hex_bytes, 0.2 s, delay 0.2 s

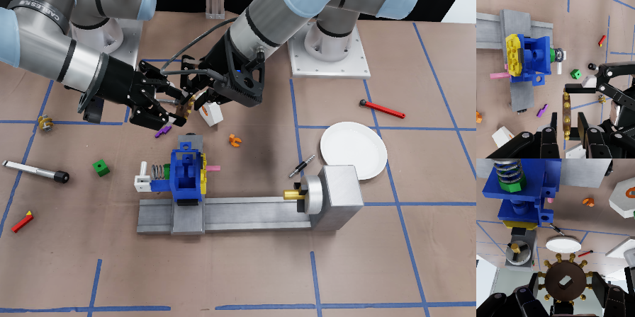R -83 542 417, 82 58 3, -9 7 99, 68. L -62 517 417, -57 82 -2, -82 -57 -3, 26. Camera 792, 5 87 49, 100 -5 0

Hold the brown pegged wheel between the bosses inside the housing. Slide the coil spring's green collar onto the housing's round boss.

800800800800800800AD48008048057F07FA7FEFFF
